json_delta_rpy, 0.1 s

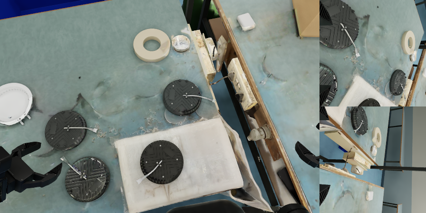R 258 -434 141, 88 38 -27, 39 -92 -2, 94. L 374 339 122, 46 -64 -62, -79 -61 3, 94. Camera 155 54 889, 36 -9 -93, -23 -97 0

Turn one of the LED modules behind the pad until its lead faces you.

{"left": {"position": {"x": 8.2, "y": -8.7, "z": -8.0}, "rotation": {"roll": 2.0, "pitch": 1.6, "yaw": -3.2}}}
